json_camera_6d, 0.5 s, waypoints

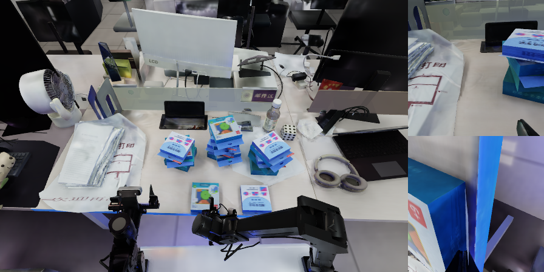R 4 307 825, -27 1 96, -3 100 -2, 2. L -243 192 773, -6 -67 74, 100 0 7, 88. Camera 858, -2 -63 -77
{"right": {"position": [0.004, 0.307, 0.825], "rotation": [0.963, 0.032, 0.269, -0.028, 0.999, -0.019], "gripper": 0.002}, "left": {"position": [-0.243, 0.192, 0.773], "rotation": [0.048, -0.746, -0.665, 0.997, -0.002, 0.075], "gripper": 0.088}}

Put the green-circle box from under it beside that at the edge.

{"right": {"position": [0.010, 0.306, 0.828], "rotation": [0.970, 0.018, 0.241, -0.019, 1.000, 0.003], "gripper": 0.000}, "left": {"position": [-0.243, 0.192, 0.773], "rotation": [0.048, -0.746, -0.665, 0.997, -0.003, 0.075], "gripper": 0.088}}
